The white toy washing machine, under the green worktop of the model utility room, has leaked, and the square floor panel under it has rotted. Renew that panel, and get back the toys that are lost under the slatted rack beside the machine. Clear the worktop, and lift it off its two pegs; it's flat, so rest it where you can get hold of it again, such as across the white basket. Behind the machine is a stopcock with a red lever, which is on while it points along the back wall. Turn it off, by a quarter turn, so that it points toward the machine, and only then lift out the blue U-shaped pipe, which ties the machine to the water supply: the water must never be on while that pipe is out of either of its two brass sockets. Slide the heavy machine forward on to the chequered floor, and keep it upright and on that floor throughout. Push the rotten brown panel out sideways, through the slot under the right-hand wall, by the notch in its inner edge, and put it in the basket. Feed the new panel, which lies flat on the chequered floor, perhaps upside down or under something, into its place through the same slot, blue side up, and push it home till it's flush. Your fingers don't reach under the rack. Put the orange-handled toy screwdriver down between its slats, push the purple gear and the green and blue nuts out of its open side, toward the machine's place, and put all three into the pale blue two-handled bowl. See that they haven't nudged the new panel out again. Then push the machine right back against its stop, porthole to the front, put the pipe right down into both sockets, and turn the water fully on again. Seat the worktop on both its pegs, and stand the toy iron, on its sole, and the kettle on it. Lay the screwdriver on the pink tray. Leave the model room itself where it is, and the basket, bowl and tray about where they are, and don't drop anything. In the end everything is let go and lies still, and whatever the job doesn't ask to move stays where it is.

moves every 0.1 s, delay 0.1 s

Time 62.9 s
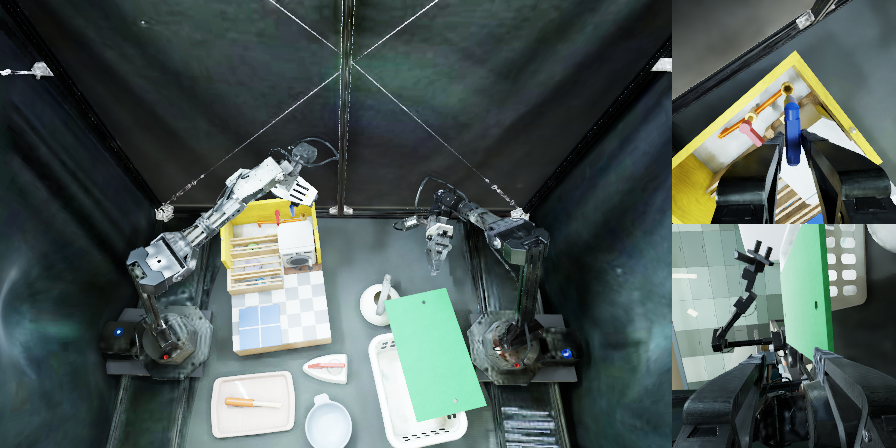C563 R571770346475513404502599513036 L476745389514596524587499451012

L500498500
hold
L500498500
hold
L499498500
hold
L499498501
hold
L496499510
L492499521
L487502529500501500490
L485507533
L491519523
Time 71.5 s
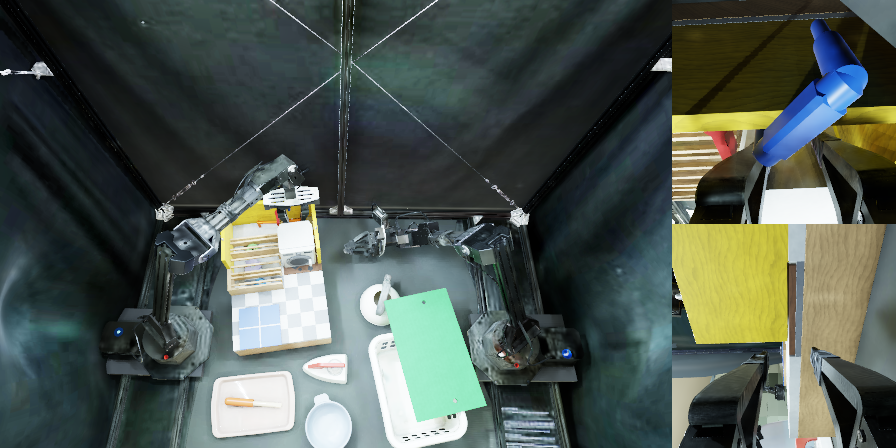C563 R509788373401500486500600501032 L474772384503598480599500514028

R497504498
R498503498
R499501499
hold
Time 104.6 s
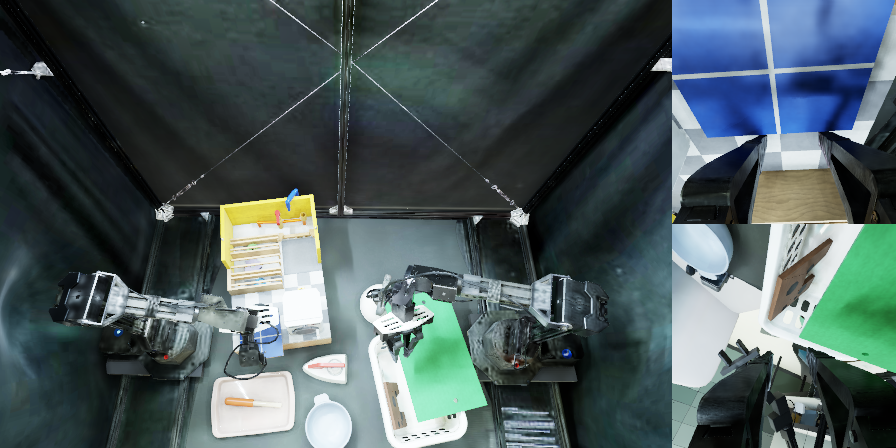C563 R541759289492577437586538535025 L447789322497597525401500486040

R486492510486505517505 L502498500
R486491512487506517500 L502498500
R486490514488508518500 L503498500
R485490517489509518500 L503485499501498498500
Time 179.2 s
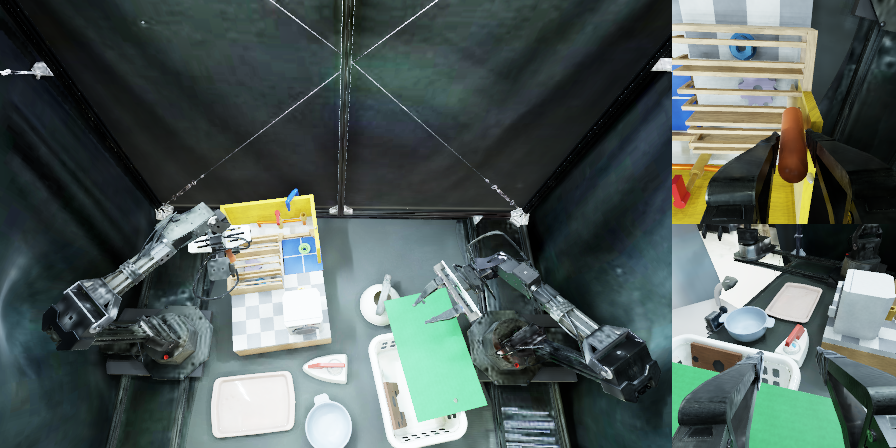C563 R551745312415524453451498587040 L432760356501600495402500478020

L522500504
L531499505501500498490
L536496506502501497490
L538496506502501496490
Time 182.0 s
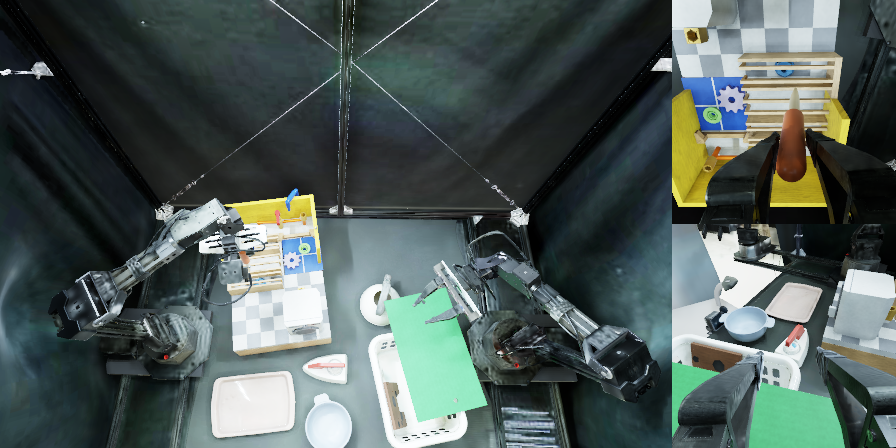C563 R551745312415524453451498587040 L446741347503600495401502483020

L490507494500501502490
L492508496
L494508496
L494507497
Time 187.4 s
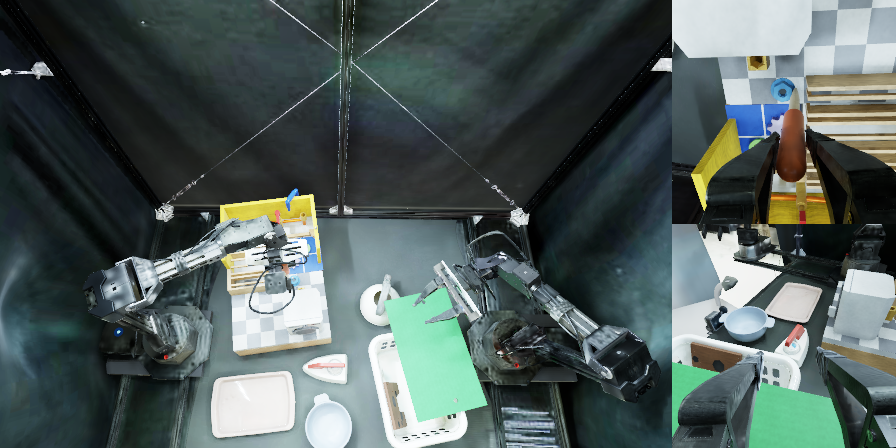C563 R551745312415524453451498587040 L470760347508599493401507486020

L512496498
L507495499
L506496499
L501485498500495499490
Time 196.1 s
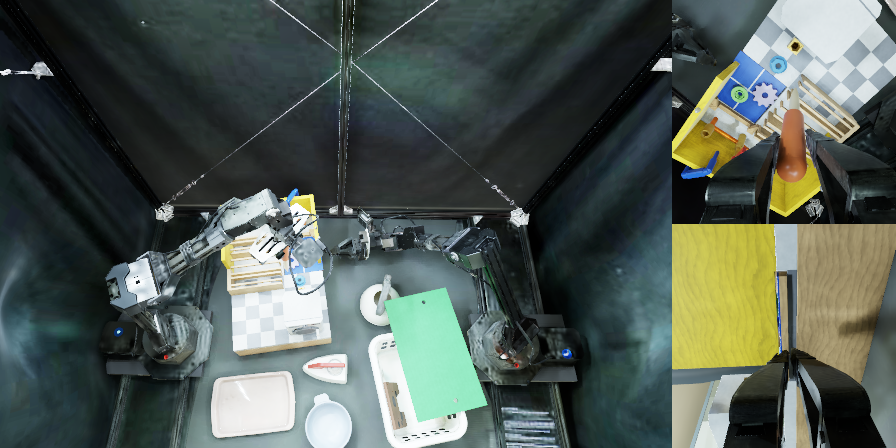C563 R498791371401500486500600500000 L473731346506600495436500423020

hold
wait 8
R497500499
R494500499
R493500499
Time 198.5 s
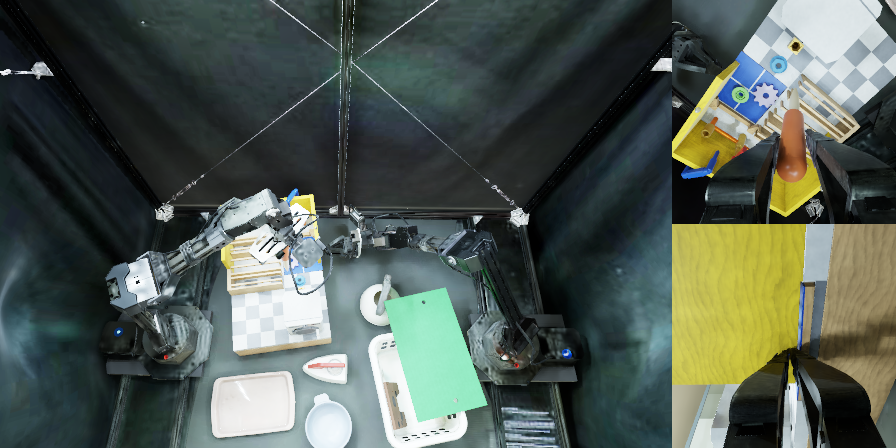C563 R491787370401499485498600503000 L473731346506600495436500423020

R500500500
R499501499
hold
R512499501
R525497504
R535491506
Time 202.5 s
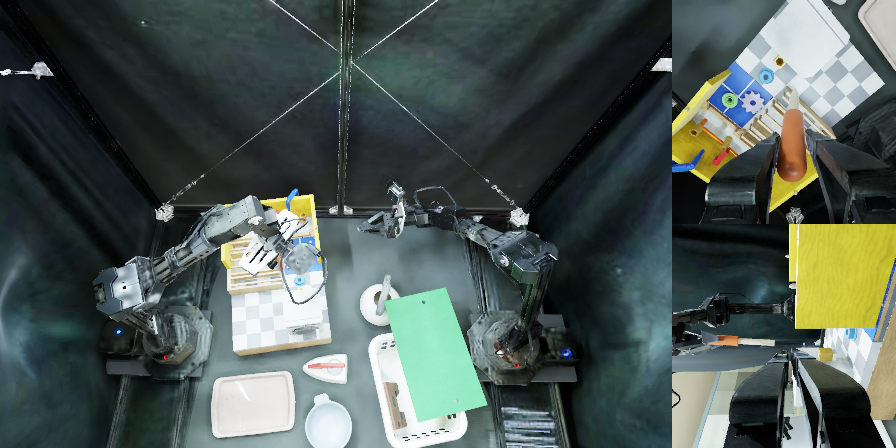C563 R518757374401498486498600503000 L471723335513599493443502418020

L492507466498496498490
L491508459498496497490
L494506467498498498490
L494507469498498498490
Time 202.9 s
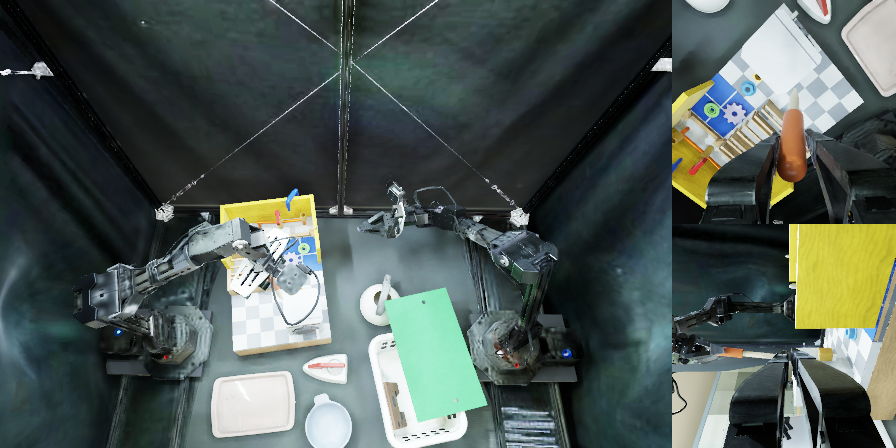C563 R518757374401498486498600503000 L468723324518598492447503415020

L493509467498496498490
L492509459498496496490
L494507469499498498490
L494508470499498498490
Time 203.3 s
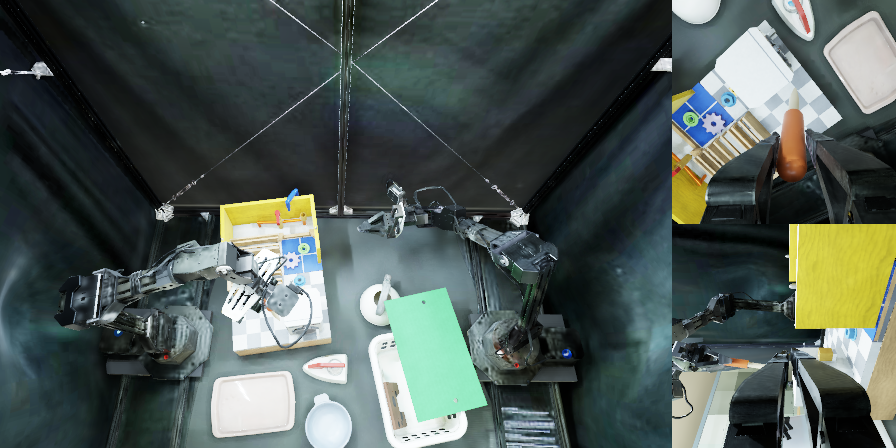C563 R518757374401498486498600503000 L466725312522597491451503413020

L493509467499496498490
L492510460499497497490
L494509469
L495509471499498498490
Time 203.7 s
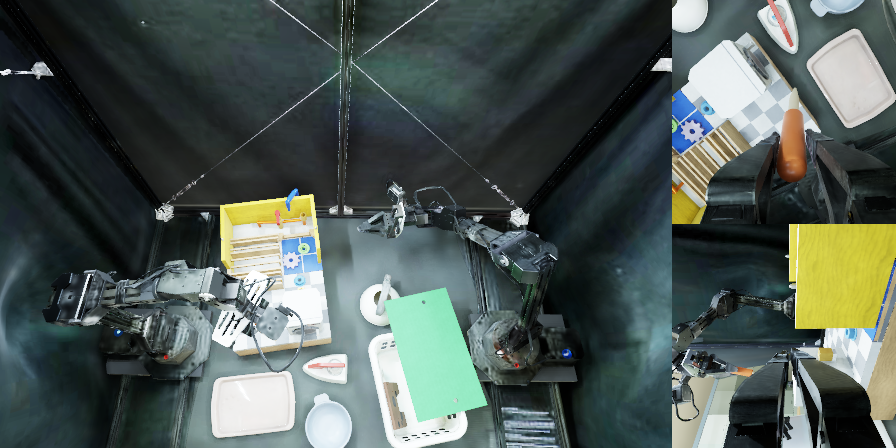C563 R518757374401498486498600503000 L463726300527596490455504411020

L494510468499496498490
L493510460499496497490
L494509469
L495512472500498498490
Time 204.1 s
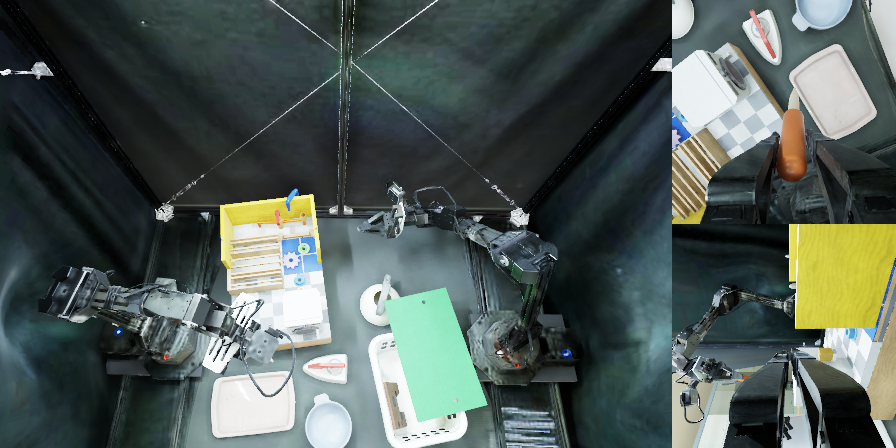C563 R518757374401498486498600503000 L460727289531594489460503409020

L494516470500495498490
L493518463499495497490
L495514471
L496520477500498497490
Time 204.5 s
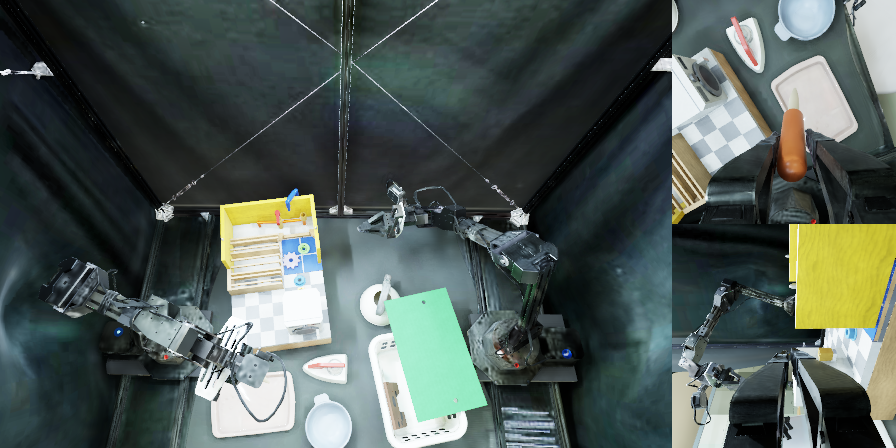C563 R518757374401498486498600503000 L458730278535593489465502406020

L497529478500495496490
L495535473500495495490
L497527480501497497490
L499531488501497497490
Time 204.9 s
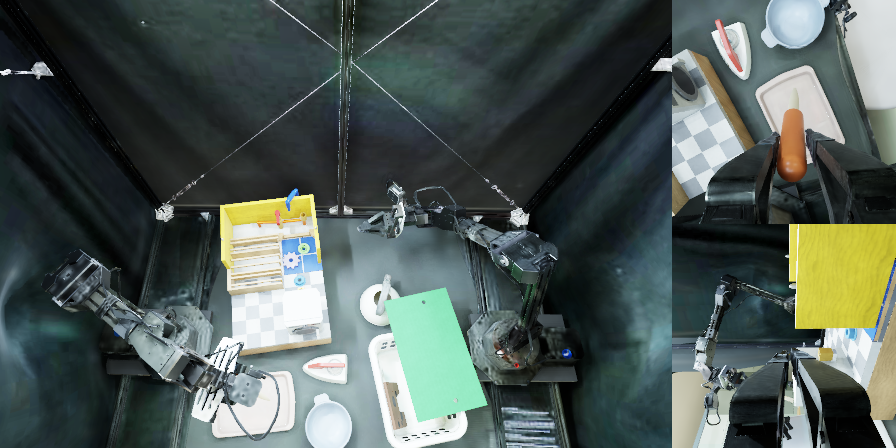C563 R518757374401498486498600503000 L456738269540591489471502404020

L500538493500496497490
L499545492500496496490
L499534493501498497490
L500534496501498497490
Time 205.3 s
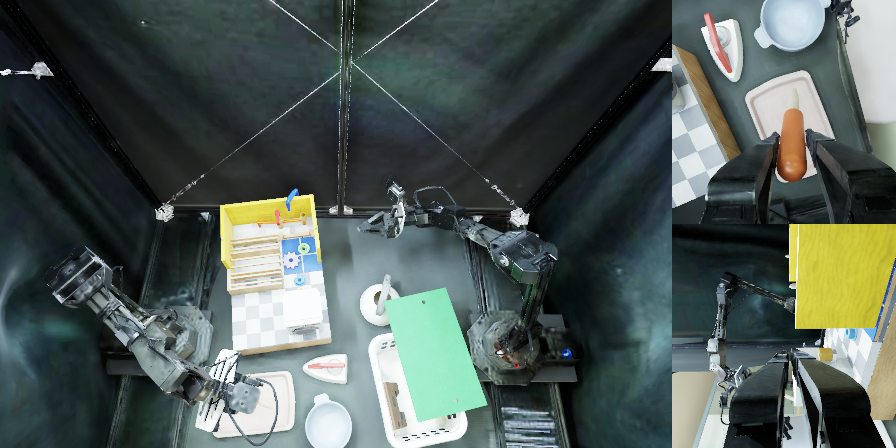C563 R518757374401498486498600503000 L455749266545589490477501403020

L501539500500497497490
L501546501500496497490
L500535500501498498490
L500535500501499497490
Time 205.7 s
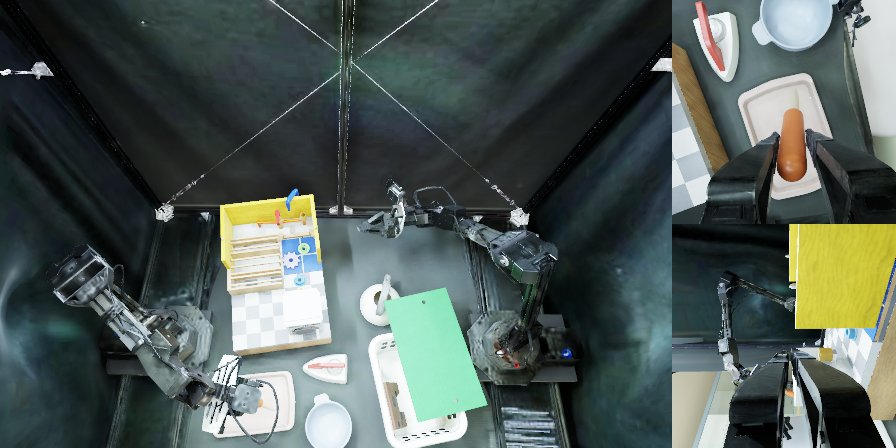C563 R518757374401498486498600503000 L456760266549587491482499402020

L500541501501498497490
L499548501501497497490
L499537501502499498490
L496537501502499498490
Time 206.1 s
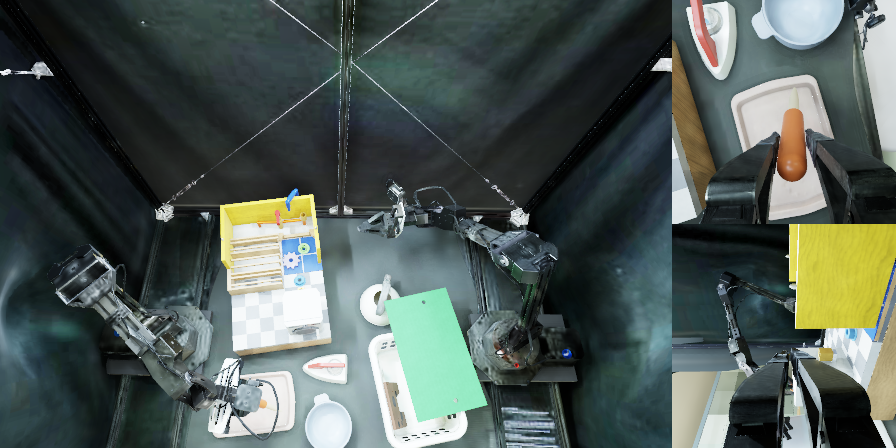C563 R518757374401498486498600503000 L456771266553584491487498401020

L495542502502498498490
L494543502502499499490
L484537503503501500490
L473532505503502502490
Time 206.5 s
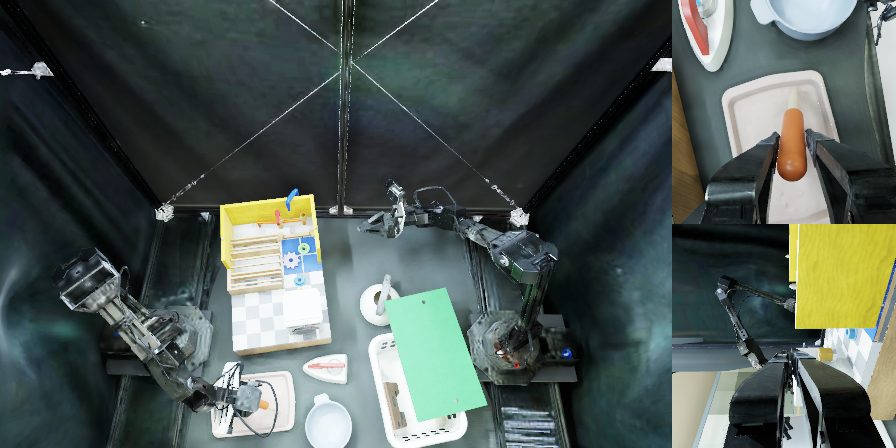C563 R518757374401498486498600503000 L455782266556583493492497400020

L468532505504503503490
L468533506504502503490
L469539506504502504490
L470542508504502505490
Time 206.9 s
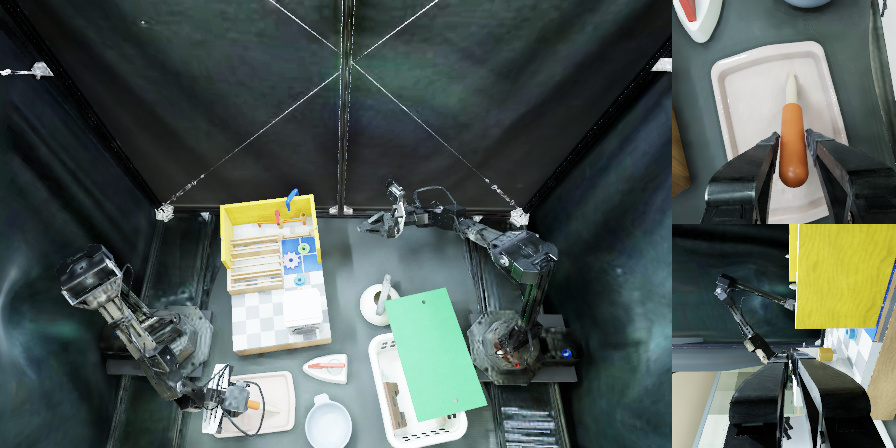C563 R518757374401498486498600503000 L446790265556583492492495400020

L475543509505502505490
L478544511505502505490
L484538510505502504490
L487533510505502503490
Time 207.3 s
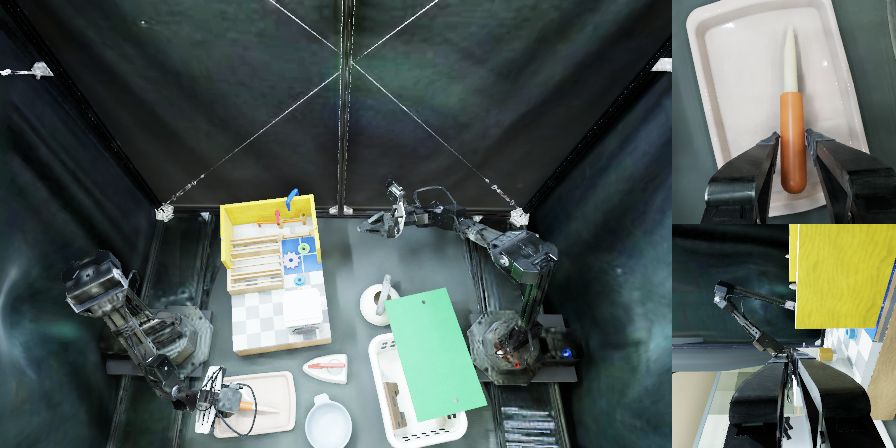C563 R518757374401498486498600503000 L439802265553585491491495401020

L491523511505501503490
L493515510505502502490
L494511510505501502490
L494510511504500502490
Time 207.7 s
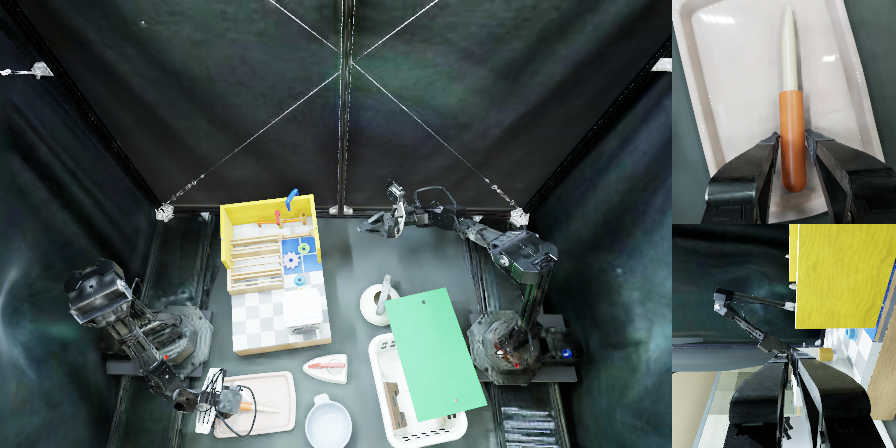C563 R518757374401498486498600503000 L438806265552585491490496401020

L494509510504500502490
L495508509504500502490
L496507507503500501490
L497505506
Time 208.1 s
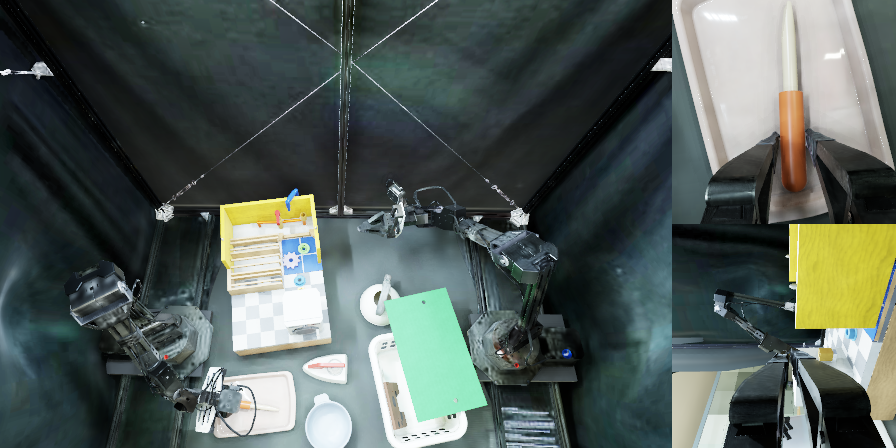C563 R518757374401498486498600503000 L437808266551586493490498401020

L498503504501500501517
L499502503501500501517
L500501502501500500514
L502498499
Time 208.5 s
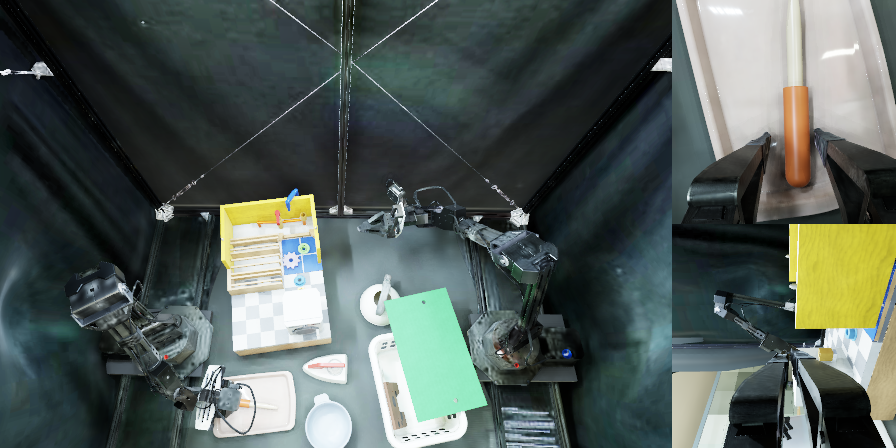C563 R518757374401498486498600503000 L436810268550587495490499400035

L502498498
L501498498
L501498498
L502488497
L501479497
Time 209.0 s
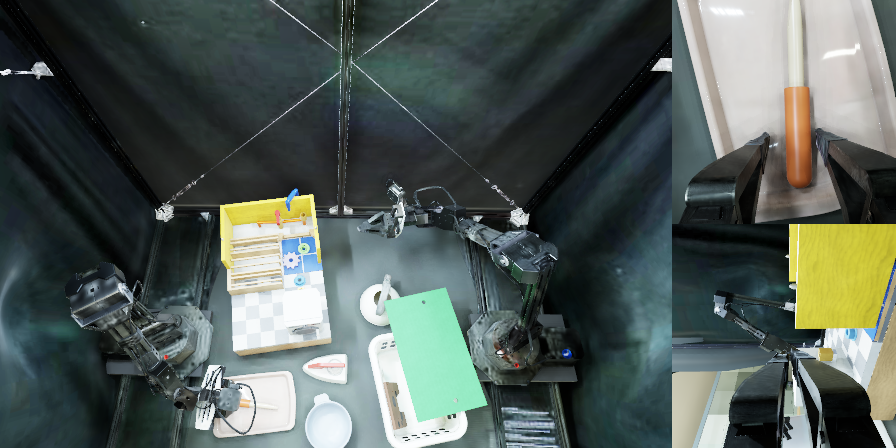C563 R518757374401498486498600503000 L436809268550587495490500401036

L502467497
L502459496
L501461496
L501465495
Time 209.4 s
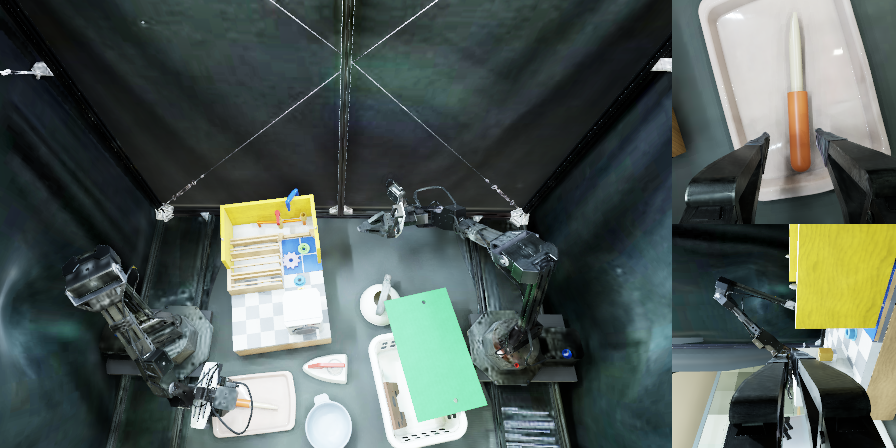C563 R518757374401498486498600503000 L436799269550586496489501401036

L501478495
L502488495
L502494495
L502495494
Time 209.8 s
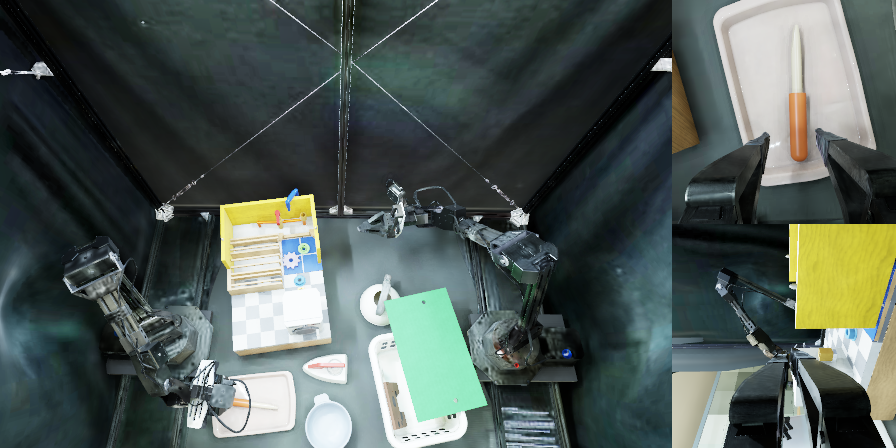C563 R518757374401498486498600503000 L436793269550587496490501400036

L503495495
L502496495
L501497496
L501498497
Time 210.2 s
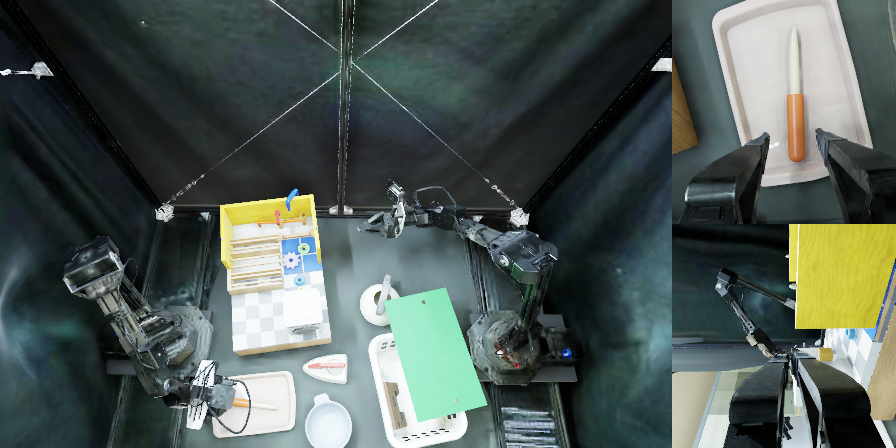C563 R518757374401498486498600503000 L436792269550587495490500400036

L501499498
hold
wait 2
L504495512500499501500
L509490525500499503500
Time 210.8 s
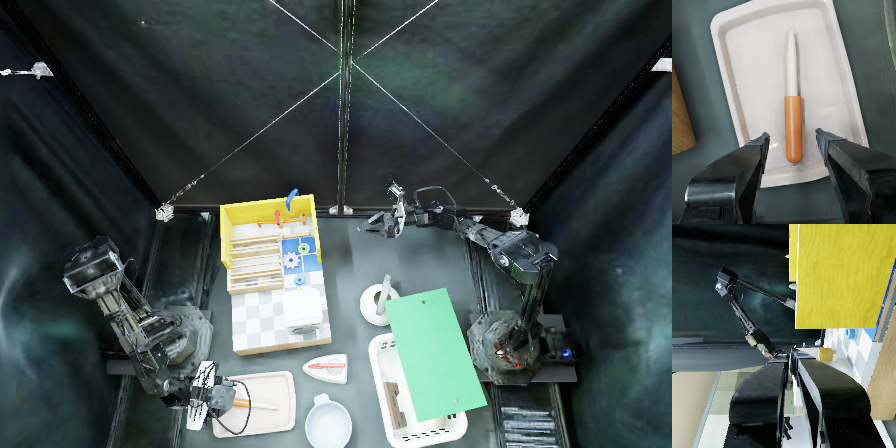C563 R518757374401498486498600503000 L436791268550586494489500401036

L513487535499496504500
L513487539499494504500
L513487538499495504500
L508491526499496503500
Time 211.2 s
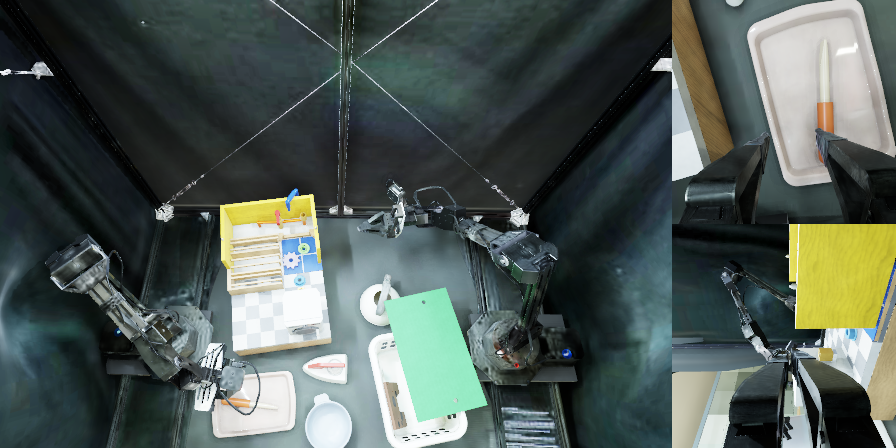C563 R518757374401498486498600503000 L441787280547588496490500401036

L509490525498495503507
L510488527498497503507
L514486536499495504500
L510488526498495503500
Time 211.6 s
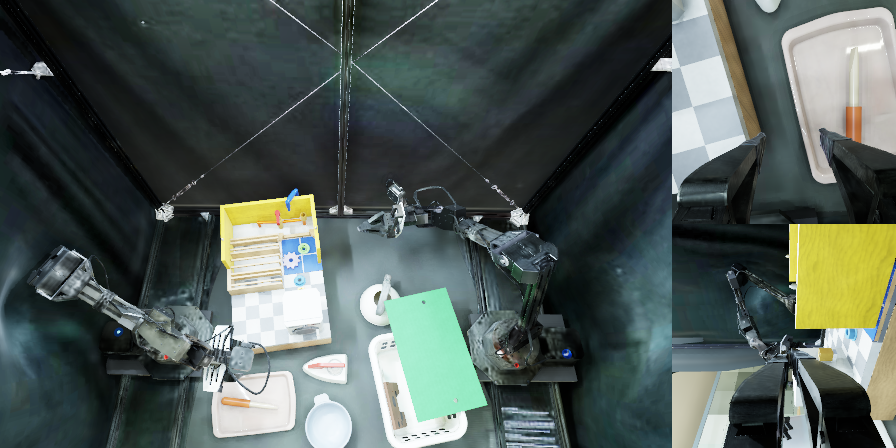C563 R518757374401498486498600503000 L444783290543590497492500400042

L509489525498496503500
L511488527498497503500
L514486535498495504500
L510490526498495503500
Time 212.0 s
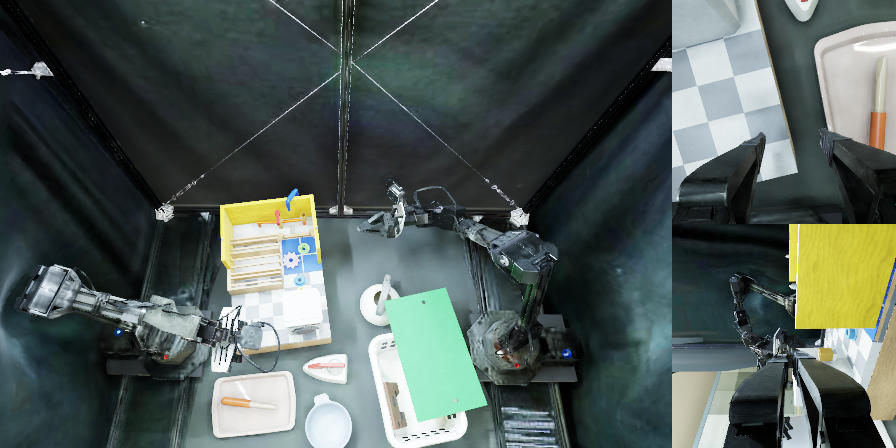C563 R518757374401498486498600503000 L448779300541591498495500400042

L510490525498496503506
L512488527499498503506
L514486535499496504500
L510489526499496502500
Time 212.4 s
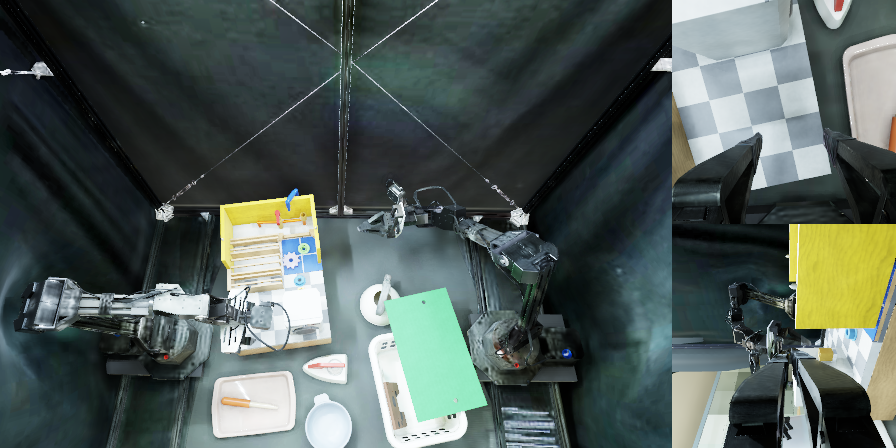C563 R518757374401498486498600503000 L452775311537593499497499400048

L510489525498496502500
L512488528498497503500
L514486535498496504500
L511489526499497502500
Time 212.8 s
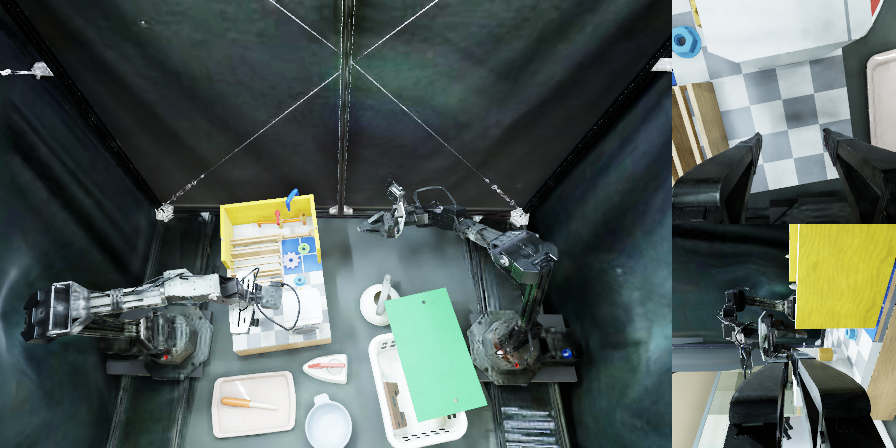C563 R518757374401498486498600503000 L456771321533594499500499400048

L510489525499497502505
L513486529499498502505
L514485536499497503500
L510488526499497501500
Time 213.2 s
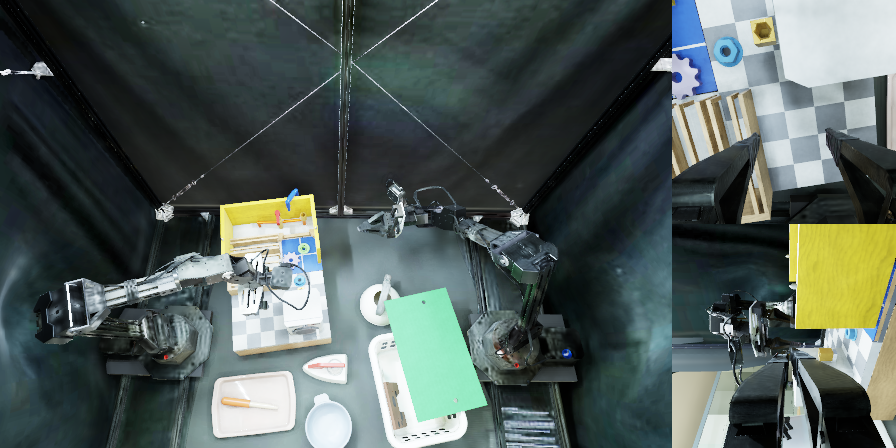C563 R518757374401498486498600503000 L459767331529596500502499400052

L510488526499497502500
L512486529499497502500
L514484535499496503500
L510488527500497501500
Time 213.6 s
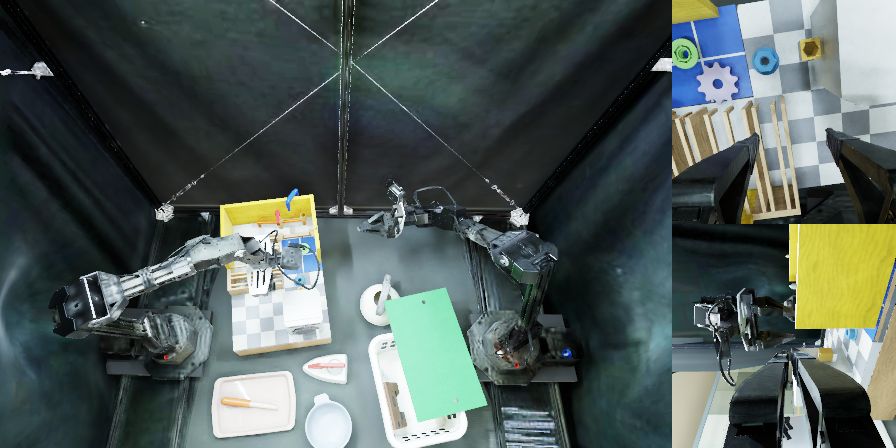C563 R518757374401498486498600503000 L463763342526597500505499400052

L510491527500497502506
L512493531499497503506
L514494538499497504500
L508495528500497502500
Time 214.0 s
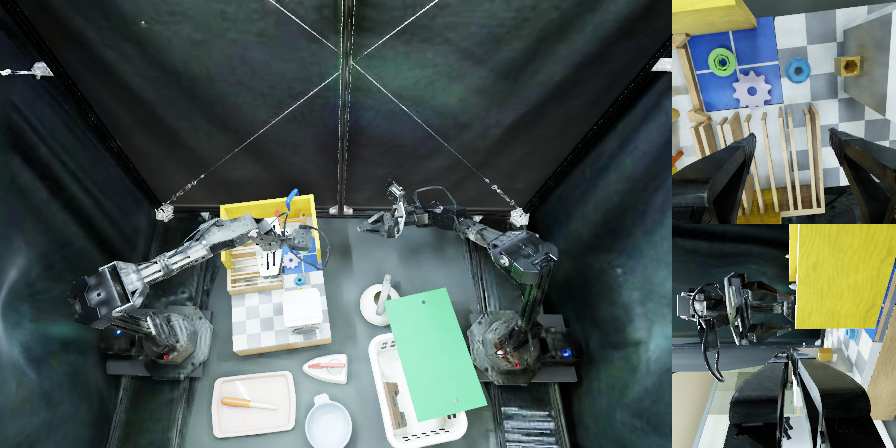C563 R518757374401498486498600503000 L467760352521598500508499400058

L506508520500497502500
L505519515500497503500
L505523514500497503500
L505519513501497502500
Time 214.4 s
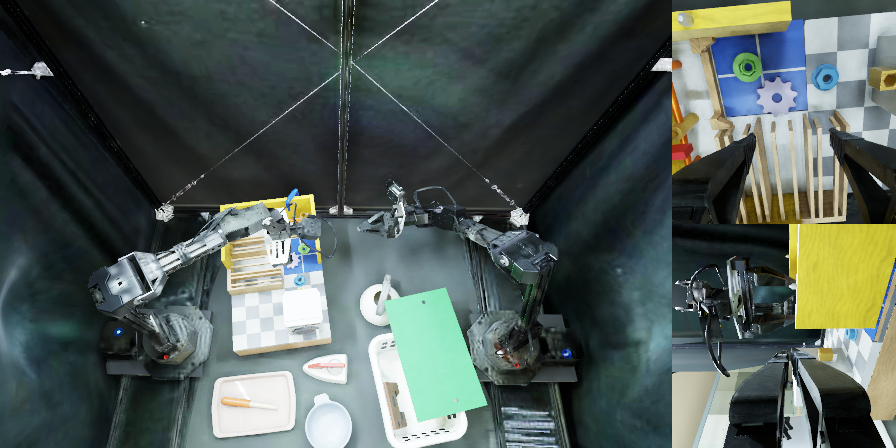C563 R518757374401498486498600503000 L470765359516599500510499401058

L503510509501497500500
L502508505501497500500
L500510502
L499510500
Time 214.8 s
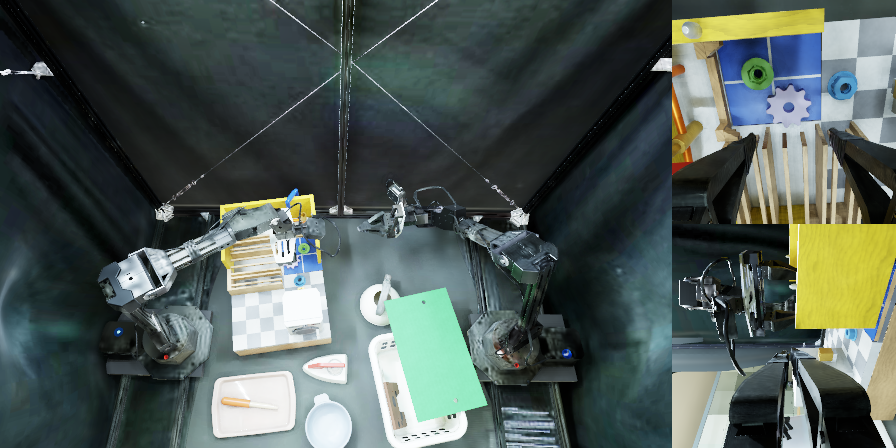C563 R518757374401498486498600503000 L471770362514599502512500401058

L498510499499498500500
L498509499
L497510498499498501500
L497509498499497501500
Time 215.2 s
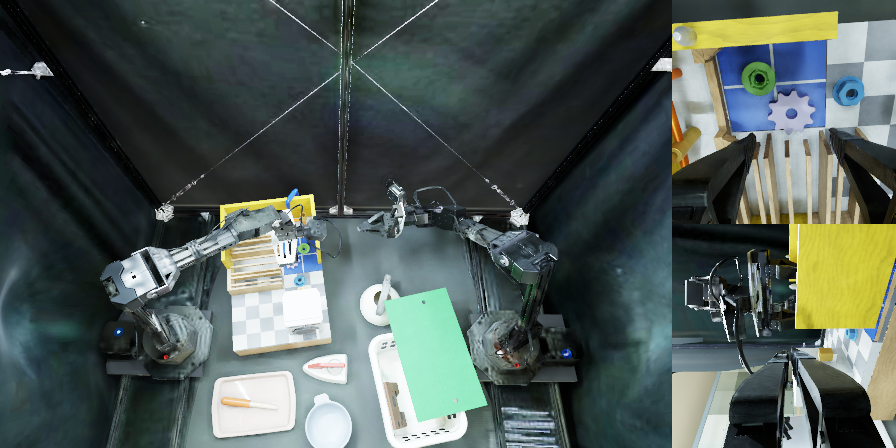C563 R518757374401498486498600503000 L472773363514599502512500401058

L497509498
L498506498
L498503498
L498501498
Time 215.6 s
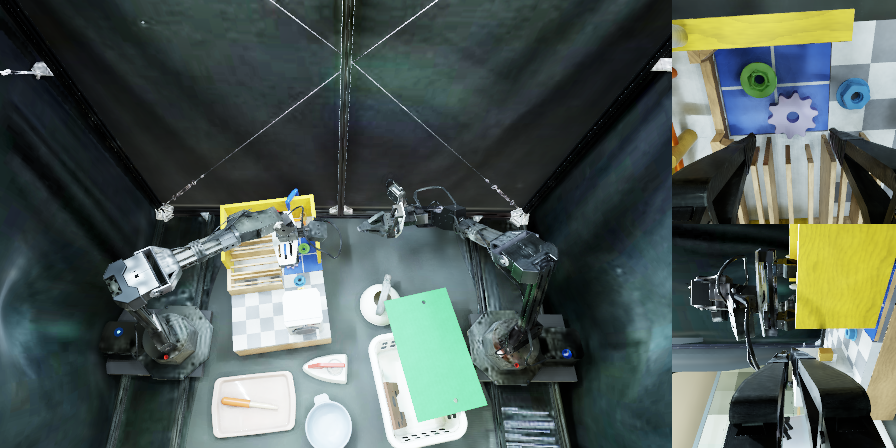C563 R518757374401498486498600503000 L471776363512599502513500401058

L498501498
L497500498
L498500497
L499499497
L499498499
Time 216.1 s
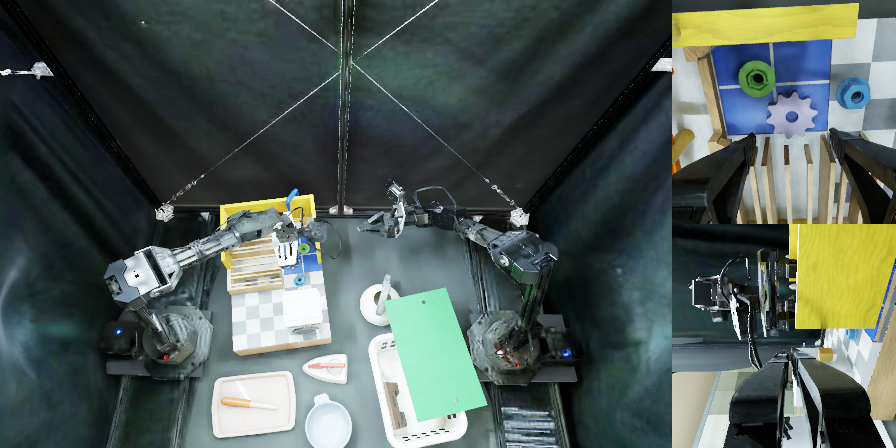C563 R518757374401498486498600503000 L471777363512599501514500401058

L500497499
L499497500
L499497500
hold
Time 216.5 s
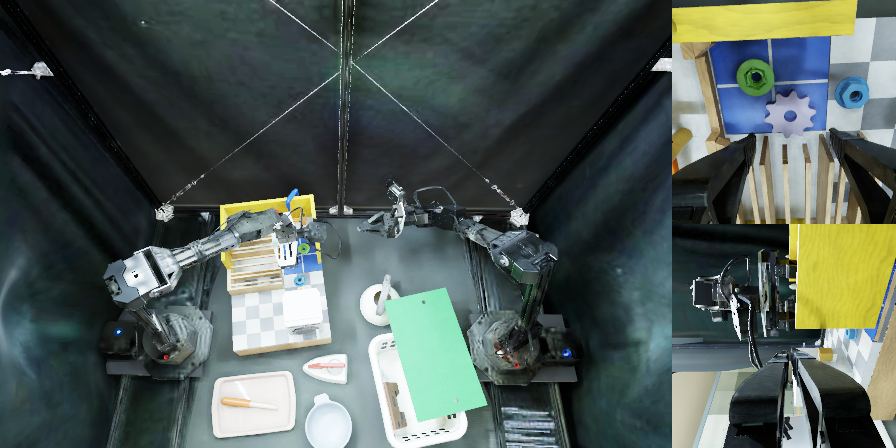C563 R518757374401498486498600503000 L471777362512599501514499401058

hold
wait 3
L500509500
L499517501
L499524501
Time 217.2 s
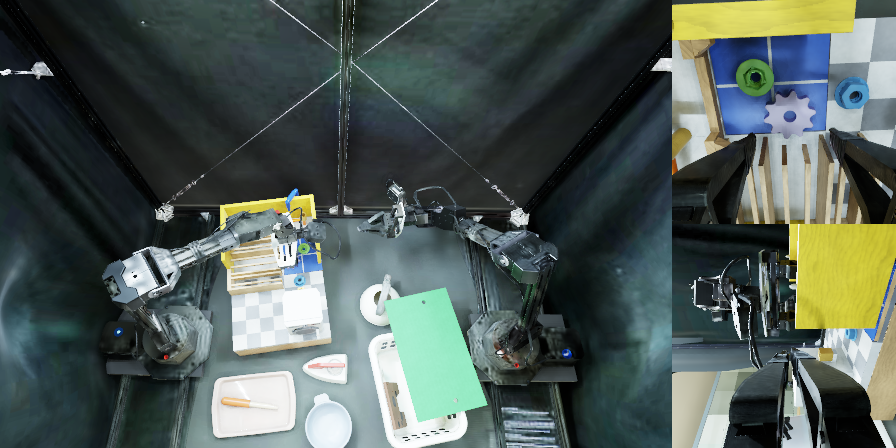C563 R518757374401498486498600503000 L471778362513599501515500401058

L499527501
L500521499
L499513499
L500507500
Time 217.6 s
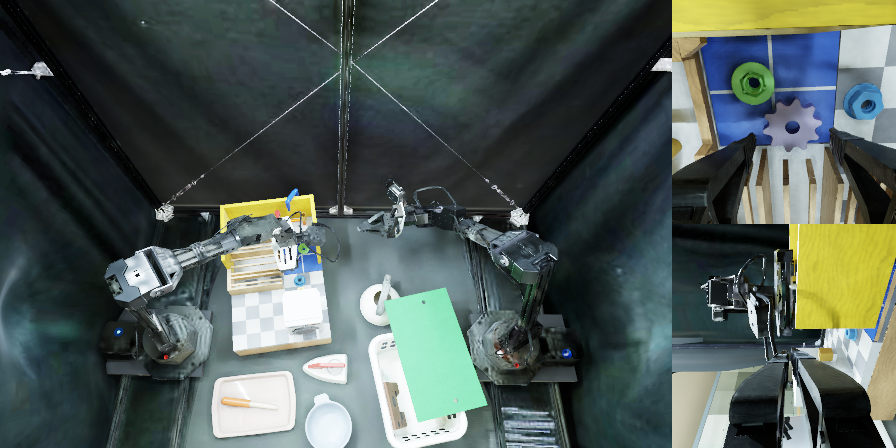C563 R518757374401498486498600503000 L471783363514599502515500401058

L500506500
L499506500
L499506500
L499512500
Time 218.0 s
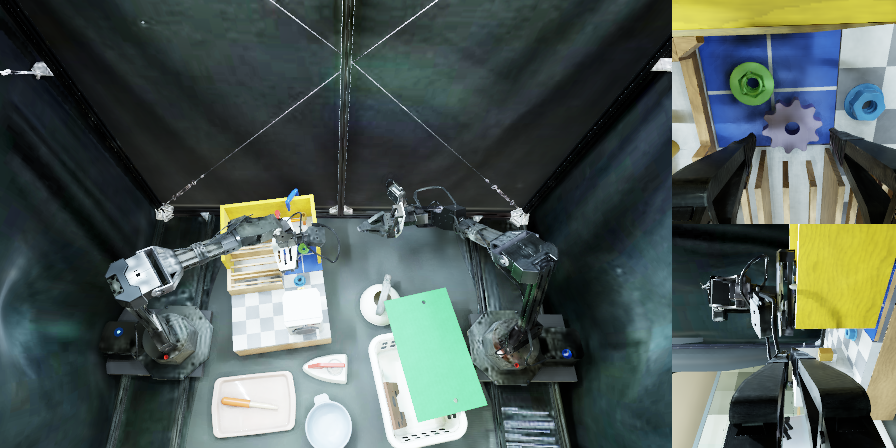C563 R518757374401498486498600503000 L471784363513599502515500401058

L500518500
L500514500
L500507500
L499503499
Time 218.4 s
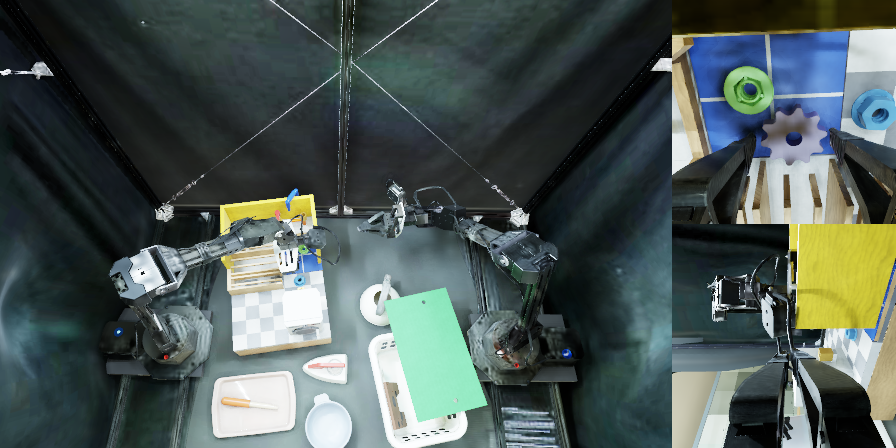C563 R518757374401498486498600503000 L471788363513599502515500401058

hold
L500501500500500500460
L500501500500500500460
L500501500500500500460
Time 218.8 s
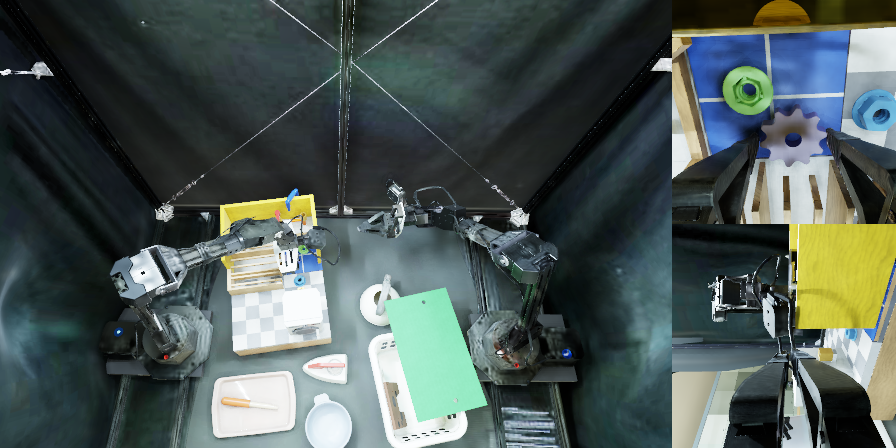C563 R518757374401498486498600503000 L471788363513599502515500401053

L499501499500500500460
L499500499500500500460
L499492500
L499484500
L501470500
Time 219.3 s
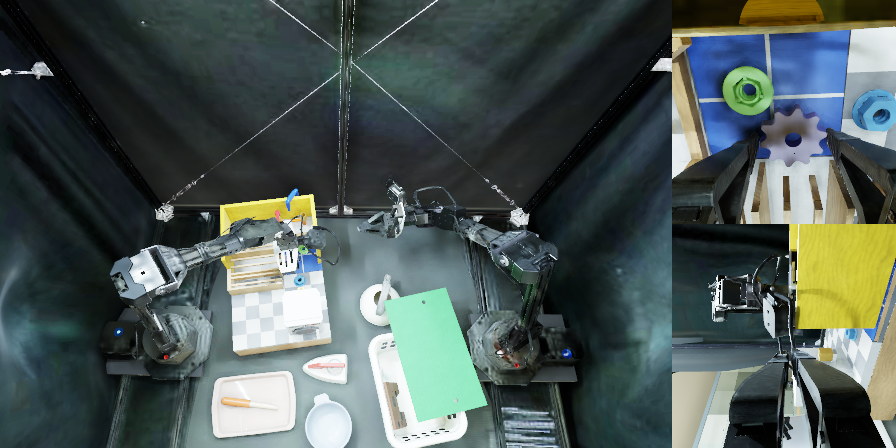C563 R518757374401498486498600503000 L470788362512599501515499401053

L503460502
L505458504502500498490
L505455503503500497490
L506462503503500496490
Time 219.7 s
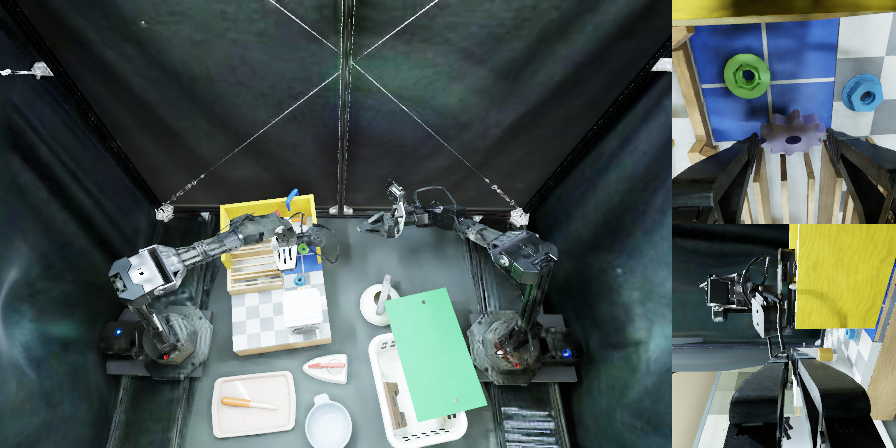C563 R518757374401498486498600503000 L469782362509600499515497401053

L505476503503499496490
L505486502502499497490
L504488502502499497490
L504489502502500497490
